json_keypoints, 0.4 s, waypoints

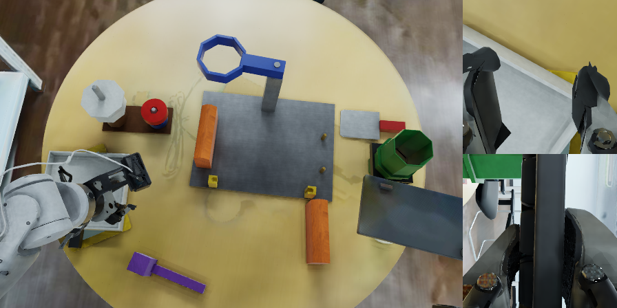R 351 -427 170, 82 58 -1, 0 1 100, 22. L 348 279 117, 32 -24 -92, -81 -57 -14, 39. Camera 221 22 918, 31 5 -95, 16 -99 0
{"right": {"points": [252.6, -496.7, 171.0, 350.5, -427.5, 149.6, 350.5, -427.2, 191.2]}, "left": {"points": [309.3, 307.3, 226.8, 324.0, 262.0, 112.8, 371.8, 295.7, 120.8]}}

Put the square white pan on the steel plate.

{"right": {"points": [252.7, -496.8, 171.0, 350.6, -427.4, 160.5, 350.6, -427.3, 180.5]}, "left": {"points": [260.2, 358.4, 216.9, 252.6, 324.4, 98.6, 308.0, 339.3, 104.8]}}
